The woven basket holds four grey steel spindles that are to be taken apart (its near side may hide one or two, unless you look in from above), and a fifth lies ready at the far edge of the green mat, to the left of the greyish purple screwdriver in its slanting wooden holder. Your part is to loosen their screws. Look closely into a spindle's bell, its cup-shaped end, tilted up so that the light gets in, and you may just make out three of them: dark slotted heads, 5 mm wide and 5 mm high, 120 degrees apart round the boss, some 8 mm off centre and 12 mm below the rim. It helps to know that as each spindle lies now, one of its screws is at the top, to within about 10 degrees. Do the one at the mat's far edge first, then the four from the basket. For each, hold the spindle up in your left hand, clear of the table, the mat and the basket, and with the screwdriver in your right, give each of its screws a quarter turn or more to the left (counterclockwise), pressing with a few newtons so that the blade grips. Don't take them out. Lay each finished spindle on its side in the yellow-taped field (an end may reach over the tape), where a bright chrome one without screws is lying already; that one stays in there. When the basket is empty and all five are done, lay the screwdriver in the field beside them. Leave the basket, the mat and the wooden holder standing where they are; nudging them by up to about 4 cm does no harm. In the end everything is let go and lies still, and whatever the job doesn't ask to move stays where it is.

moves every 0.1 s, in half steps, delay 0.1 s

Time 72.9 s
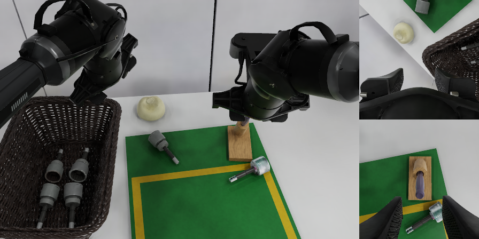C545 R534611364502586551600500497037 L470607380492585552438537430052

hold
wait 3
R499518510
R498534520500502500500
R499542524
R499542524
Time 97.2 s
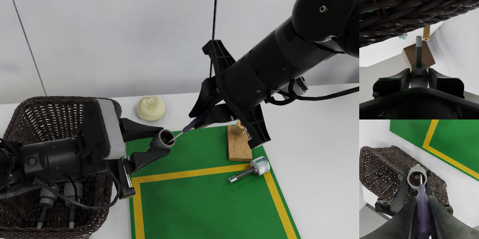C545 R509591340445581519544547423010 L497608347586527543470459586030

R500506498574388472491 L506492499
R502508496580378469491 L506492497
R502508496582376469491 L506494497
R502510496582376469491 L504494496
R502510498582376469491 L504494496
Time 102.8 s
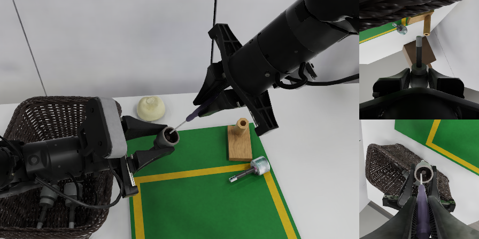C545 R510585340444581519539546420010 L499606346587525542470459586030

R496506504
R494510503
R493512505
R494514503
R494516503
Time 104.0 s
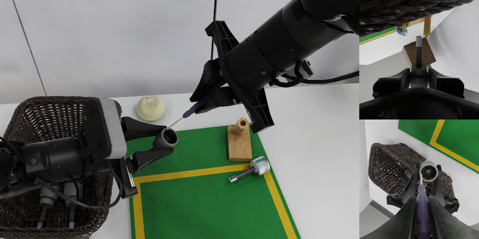C545 R509585341444580520539547421010 L498607346587526542470459586030

R500508500 L502494500
R500506498 L502494500
R500506498 L502492500
R500504498 L502492500
R500504498 L502494500
R500504498 L502494500
R500504498 L502494500
L502494500
L502494500
L502494500
L502494500
L502494500
L502496500
L502496500
L502496500
L500496500
L500496500
hold
R506492499
R513480495
R515476494
R519472494
R515474494
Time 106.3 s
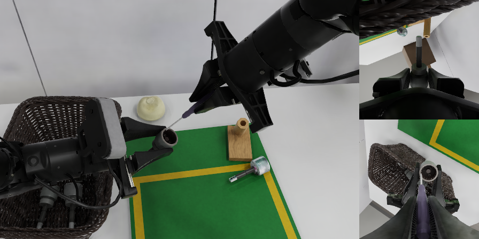C545 R509585341444580519539546420010 L498606346587524542470459586030

R513478493
R510478497 L498506500
R508474503 L496516500495498506490
R510474503 L496518500495498506490
R510476501 L496516500495498506490
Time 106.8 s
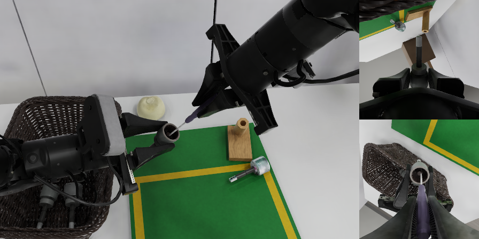C545 R510585340445582517540544419010 L499605346588523542470458586030

R508478501 L496514500496498504490
R506482499 L498512500
R504488498 L498510498
R504490498 L498508498
R502492498 L500506498
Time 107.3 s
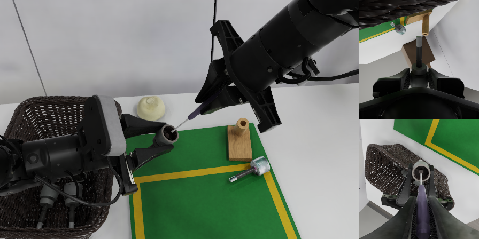C545 R511584340445581518539545420010 L498606347587524543470459586030

R502494500
R500496500
R500496502
R498496502
R498496502
R498496502
R500496504
R500496504
R500496504
R500496504
R500494502
R500494500
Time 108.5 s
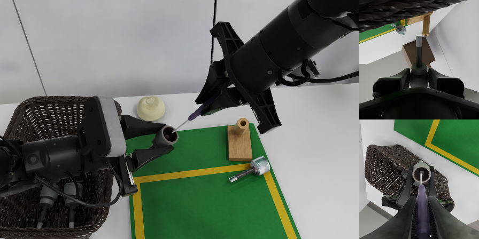C545 R511584340445581519539545420010 L498606346587525543470459586030

R500496500
hold
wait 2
R494502501
R490504503
R489508507
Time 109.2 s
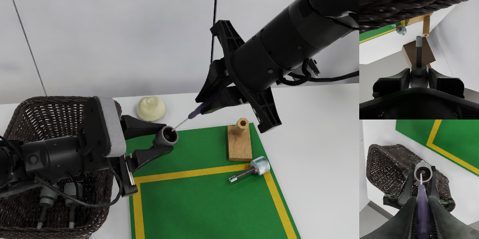C545 R511584341444581520539546421010 L498606346587525542470459586030

R487512507
R487514507
R487516507
R489516505
R489516505
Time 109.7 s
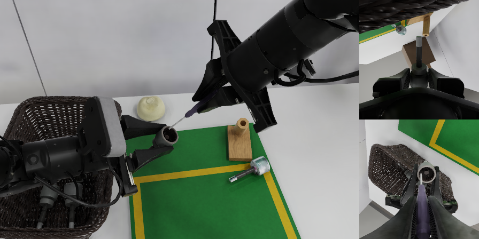C545 R510585341444580521539547421010 L498606346587525542470459586030

R492514503
R492512503
R494510501
R494510501
R494510501
R494510501
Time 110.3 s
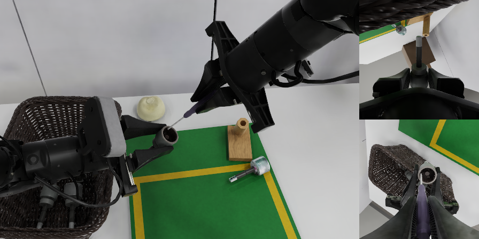C545 R509585342444580521539547421010 L498606346587525542470459586030

R494508501
R496504502
hold
hold
R500496502
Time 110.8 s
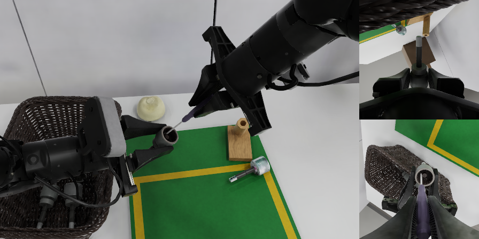C545 R509587342445581519539546420010 L498606346587525542470459586030

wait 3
R498502500
R496504502
R496504502
R496504502
hold
hold
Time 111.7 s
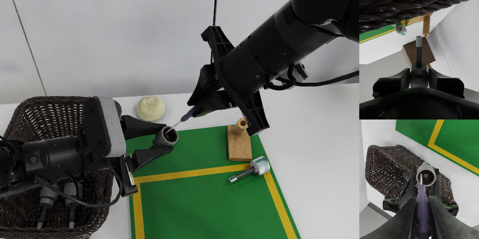C545 R508587342445581519539546420010 L498606346587525543470459586030

hold
R496502502500498500491
R496504502
R494506503498498498491
R492508503
R492510503 L502496498
R494510501 L504494496
R494508499 L504494496
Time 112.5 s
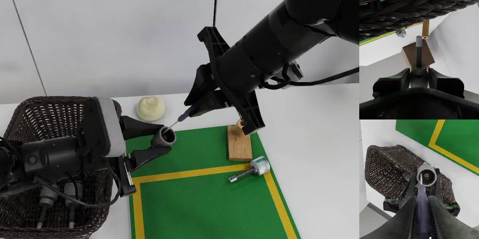C545 R507588343445581519540545420010 L497607347586526543469459586030

R496506500 L506492497
R496506500 L507492495
R496506500 L506492497
R496506500 L504492496
R496506500 L504492496
R498506500 L504492496
R498504500 L506492497
L506492497
R498504498525458489491 L504494496
R500504498553420480491 L504494496
R500506496574388472491 L504494496
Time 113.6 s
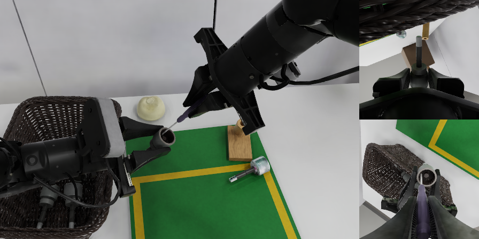C545 R507588343445582518554551433010 L497608347586526543469460586030

R502506496582378469491 L504494498
R502506498584374469491 L504494498
R502508498584374469491 L504494498
R504508498584374469491 L504494498
R504508500584376469491 L504496498
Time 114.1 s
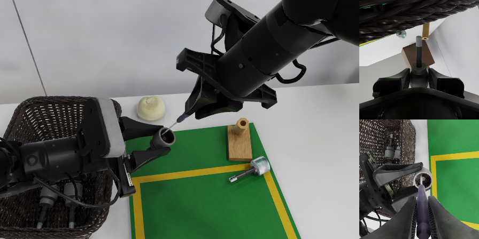C545 R507589343446583517583547530010 L497608347586526543469460586030

R504508500584376471491 L504494498
R504508502584376471491 L504494498
R504506504584376471491 L504494498
R504506504584376471491 L504494498
R504506504557416480491 L504494498
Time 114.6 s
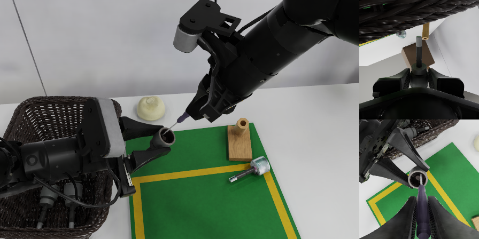C545 R508589344447583518518490598010 L497608347586526543469460586030

R502506502529456491491 L504494498
R502506502508488499491 L504496498
R502506502 L502496498
R502506502 L502496498
R502506502 L502496498
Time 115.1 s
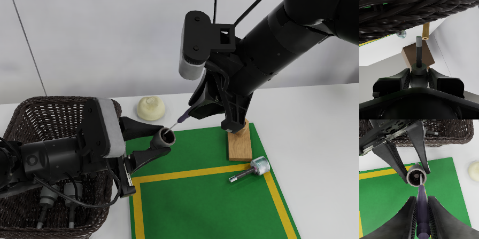C545 R508588344447583518505482598010 L497608347586526543469460586030

R502506502 L502496498
R502506502 L502496498
R515484496502502502491 L502496498
R528462487506502503491 L502496498
R530460487
R525464489 L498502504
R519474494 L489514507497496506490
R514482498 L487520509497494508490
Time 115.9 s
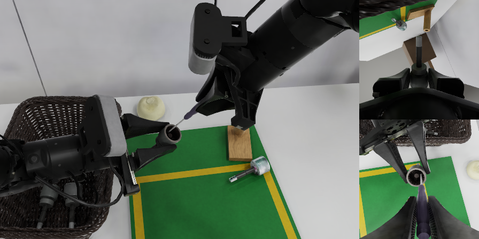C545 R510585342447583519505481598010 L500604346589522541470459586030

R512484497 L485520508495494508490
R512484497 L487520509495494508490
R511484493475540511491 L487518509497494506490
R511486487447580522491 L485516510498494504490
R510490483424610530491 L485514510498494504490
R510492481418622533491 L487512509498494504490
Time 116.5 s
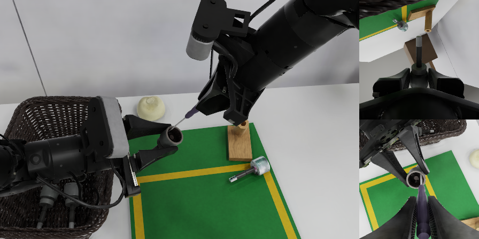C545 R511584341446582519545509589010 L500606345588524541471458586030

R506496483414624535491 L491508507
R502498484414624535491 L493504505
R501498490414624535491 L496500504
R499498492414624535491
R499496494414624535491
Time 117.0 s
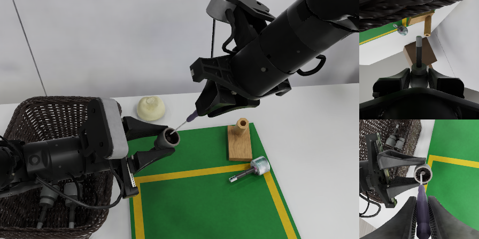C545 R511584340446582519584555505010 L499606346587526542471458586030

R498498496414624533491
R498498496414622533491
R498498498414624533491
R500498500443584524491
R500498500470544513491
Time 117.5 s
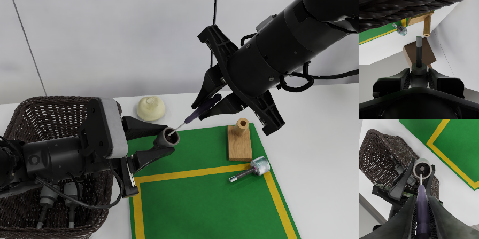C545 R510584339445581519545548425010 L499606346587525542470458586030

R502498500492514503491
hold
hold
hold
hold
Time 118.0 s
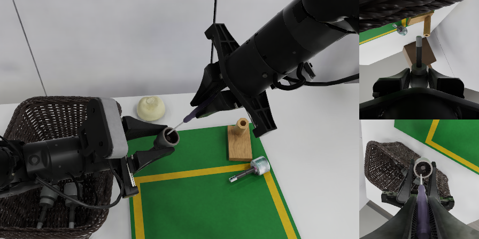C545 R509584339445581519540546421010 L499606346587525542470458586030

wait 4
R502504496
R501508494
R497510494
R494510495
R492508497
R492508499
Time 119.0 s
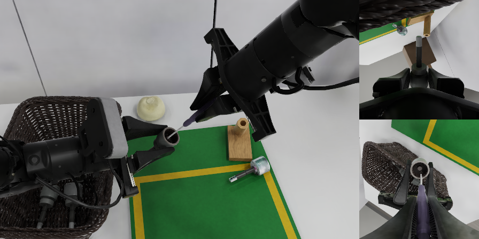C545 R509586338445581519540545420010 L499606346587525542470458586030

R492508499
R494508501
R496506500
R496506500
R498508500
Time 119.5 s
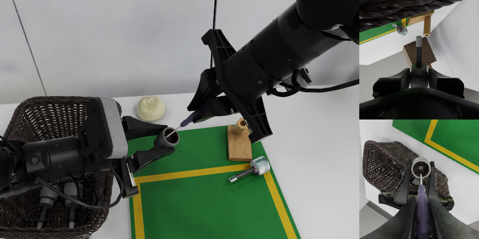C545 R508586338445581520540546421010 L499606346587525542470458586030

R498508500
R498506500
R498504500
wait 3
R498508502
R498514502498500500491
R498512502
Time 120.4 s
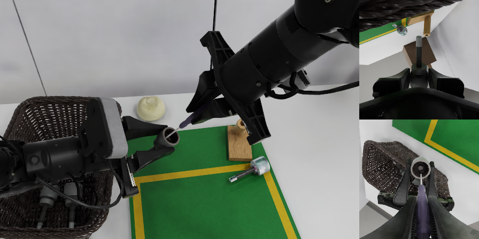C545 R508587338445581520539546420010 L499606346587525542470458586030

R498508502
R498504500
R498504500
R498504500
R498504500
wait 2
R498506502
R496506502498498500491
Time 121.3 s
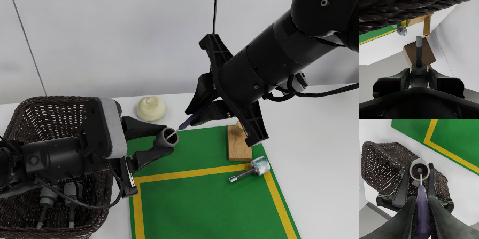C545 R507588338445581520539546421010 L498607346587525542470458586030

R496510502
R494510503496498498491
R494510503 L502494500
R494510503 L502492500
R496506502 L506490499
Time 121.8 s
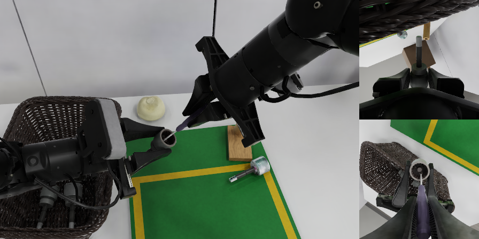C545 R507589339445581519540545420010 L497608347586527543470459586030

R496506500 L506490497
R496506500 L506490497
R498506500 L506490497
R498504500 L506490497
R496504500 L506490497
R498504500 L506492497
R498504500 L506492497
R498504498 L506492497
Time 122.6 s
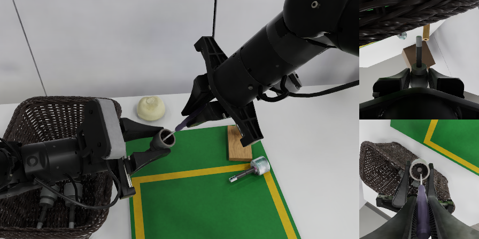C545 R506589339445581518540545420010 L497608347586527543469459586030

R498504498525460489491 L506492497
R498506496553420480491 L506492497
R500506496574388472491 L504494496
R500506496580378469491 L504494498
R502508496582376469491 L504494496
R502508496582374469491 L504494496
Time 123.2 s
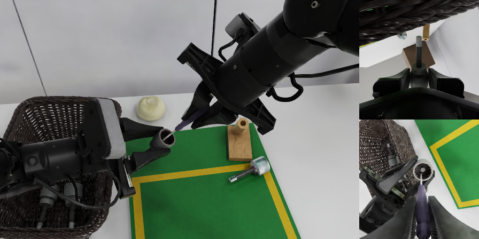C545 R507589339446582518583555499010 L497608347586527544469459586030

R502508496582374469491 L504494498
R504508498582376469491 L504494498
R504508498582376469491 L504496498
R504508498582376469491 L504496498
R502508500584376469491 L504496498
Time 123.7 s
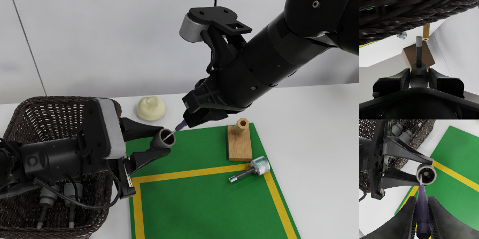C545 R507589340446582518557520580010 L497608347586527543469459586030

R502508502584374469491 L502496498
R502508500557414478491
R500508500530454487491 L502496500
R500508500507486495491
R500508500
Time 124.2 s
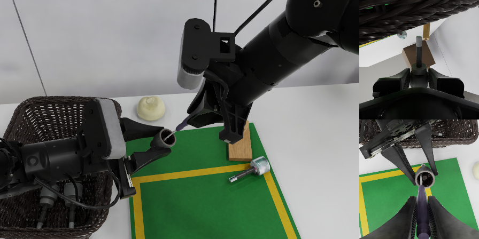C545 R507589341446582519506482598010 L497608347586527543469459586030

R500508500
R500508498
R500508498
R500508498
R515488494
R530468487
R542450482
R549438479 L494504503
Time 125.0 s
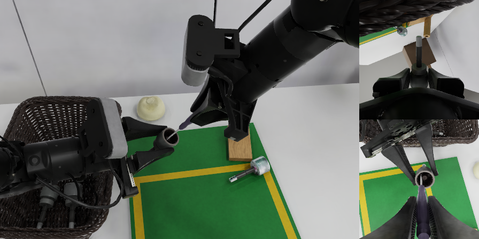C545 R509586340447583517505483598010 L500605345588523541471459586030

R560432480501500506491 L486520537503488512490
R573430480501498512491 L482536568506476521490
R568432483502498514491 L479550580505472527490
R562442481504496523491 L473568598502462532490
R558450482505496531491 L468580607500458536490
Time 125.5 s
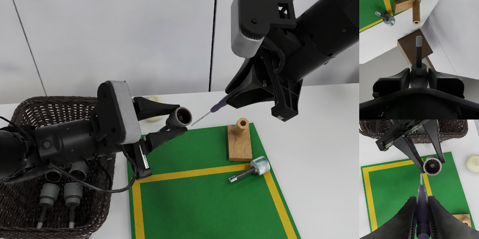C545 R521577338442580516506485599010 L503599353586520547469448579030

R546458487507498529491 L468582589498464534490
R541458490513500532491 L470582589496462536490
R543454493516502534491 L470582593496460540490
R533458492515502526491 L467580577492464535490
R535454496519504526491 L467584577488464537490
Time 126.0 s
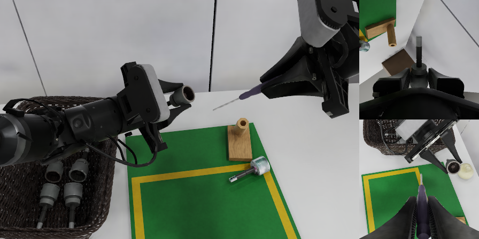C545 R531573340428566523512480597010 L505602369572528564464436568030

R540450498523508529491 L469590579485460541490
R548444501529510531491 L477598578481458546490
R550442503533512532491 L485606567474458550490
R532452498524508523491 L496616540464466550490
R513464491515502512491 L504624515456472552490
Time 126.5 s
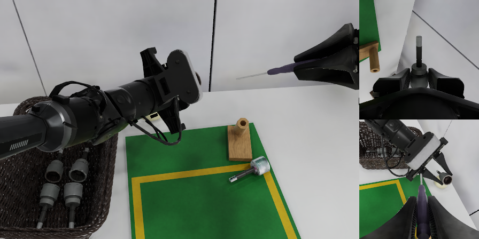C545 R541567342421548538525469592010 L509607382551541575465430562030

R502472486507498507491 L512626485449482547490
R498476484506498505491 L516626462445490542490
R496478483506498505491 L504612460452496533490
R498478484506498503491 L506606448455502529490
R497482488 L509602441455506529490
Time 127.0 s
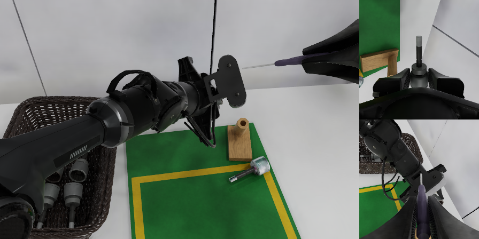C545 R541565342420546539525467591010 L520616378540564566475438575030

R499490492 L509598439457508527490
R500496496 L512594429455512527490
L515592421455514525490
L510590423457516525490
L511586417457518523490
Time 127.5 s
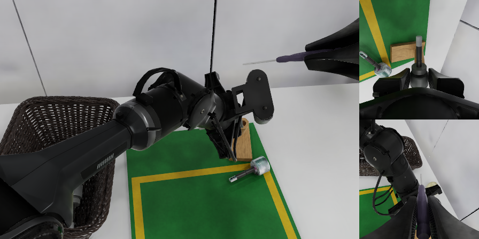C545 R541563341420545539525466591010 L530621367540577550487450586030

L510582411457522523490
L507578414459522522490
L508576410459524522490
L506576408461526522490
L502576410461526522490
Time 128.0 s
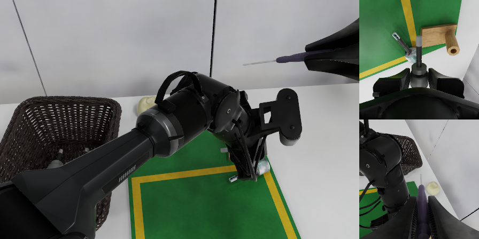C545 R541563341420545539525466591010 L539624353543584532503463593030

L487570432468518521490
L477582449474512519490
L472590463478508518490
L469596468478506518490
L473590473480506516490
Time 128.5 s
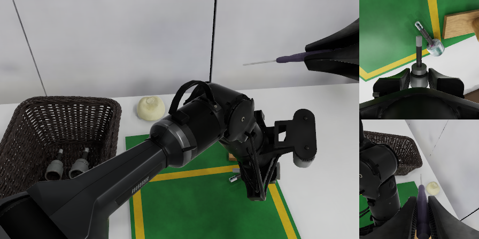C545 R541563341420545539525466591010 L542629346544587522512470595030

L473584473480506516490
L471582475482504516490
L466580478482504516490
L466578480482502514490
L464578480482502514490
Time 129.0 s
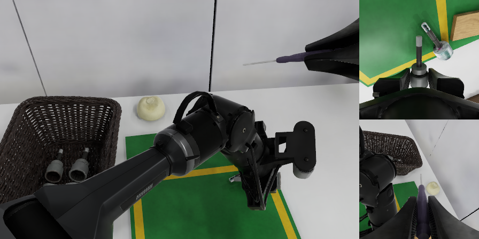C545 R541563341420545539525466591010 L543633345544587521513471595030

L464580480482502516490
L464572482482502516490
L464564482482502516490
L464558482484502514490
L464554482484502514490
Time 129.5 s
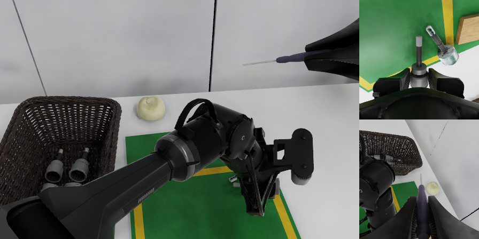C545 R541563341420545539525466591010 L543637345544588520513472595030

L464556482484502514490
L464550482484502514490
L466544484484500514490
L473536487487500513490
L481526492491500509490
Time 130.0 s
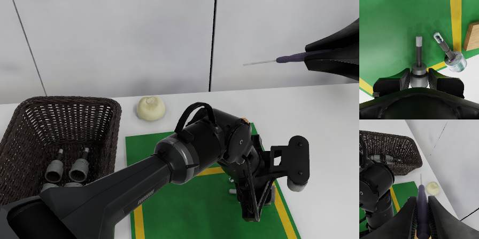C545 R541563341420545539525466591010 L540642342539591515516478596030

L490510497
L494506499
L496506500
L496504500
L496504500
L496504500
L498504500
hold
L498504500
hold
L498502500500500500514
L498502500500500500511
L498502500500500500509
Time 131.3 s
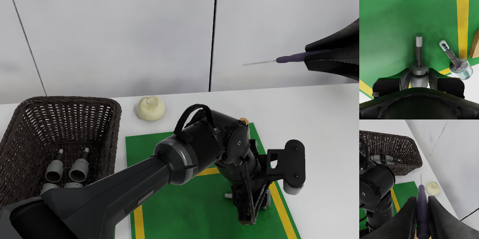C545 R541563341420545539525466591010 L539643342538592513516480597040

L504496500
L504496500
L504496500
L500472504
L497448506500498498500
L476432514496488500500
L459418524496478500500
L459426528496476500500
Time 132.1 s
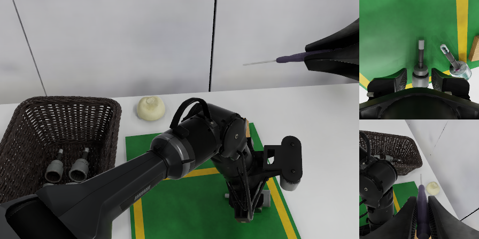C545 R541563341420545539525466591010 L535636343536592513509483598040

L446438530496472500500
L437450527492468501500
L441456522492470501500
L439454522492468501500
L431452521492466501500
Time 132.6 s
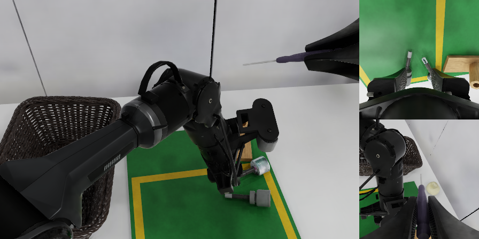C545 R541563341420545539525466591010 L524629349532593515491488599040

L440458516494470501500
L436456513494468501500
L430456514494466501500
L438462511494470501500
L435462509494468501500
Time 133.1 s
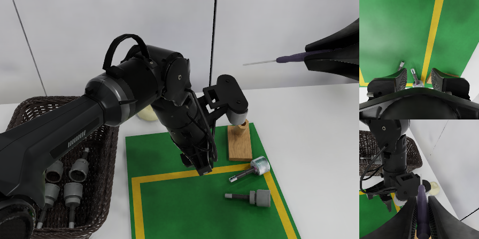C545 R541563341420545539525466591010 L511622352527595516469493595040

L427462506494466501500
L439468503494470501500
L435466503494468499500
L428466500494464499500
L438470499496470502500
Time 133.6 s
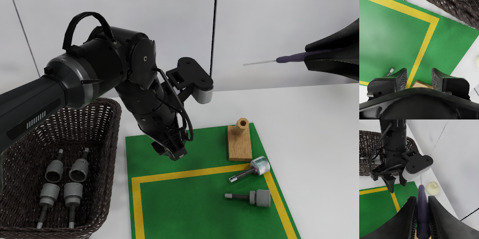C545 R541563341420545539525466591010 L497617352522596516449498586040

L434470499496468502500
L428470496496464502500
L441474491496470502500
R485512504486498496491 L435474491496468502505
R471526511475498491491 L427474488496466502505
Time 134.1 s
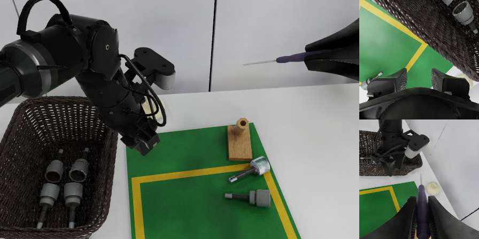C545 R541563341420545539525467591010 L484614351517597517431500572042

R472526513475500491491 L439478487496470500500
R470534521471504487491 L435478485496468500500
R464540530470506483491 L430478480496464502500
R472534533475508485491 L443480484498470502500
R467538541478514481491 L438480481498468502500
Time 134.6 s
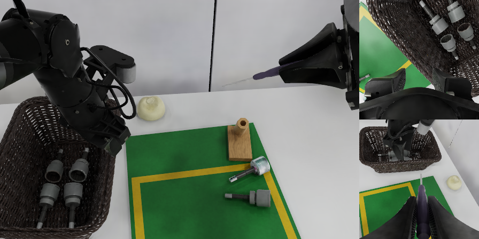C545 R532569340422558524519486597010 L470611347512598516416502554044

R461540548478518479491 L430482474498466502500
R466532551484520482491 L444484478498470502500
R459532562490526481491 L442484478500468502500
R448532571494528477491 L439484473500466502500
R452526575500530480491 L446486476500470500500
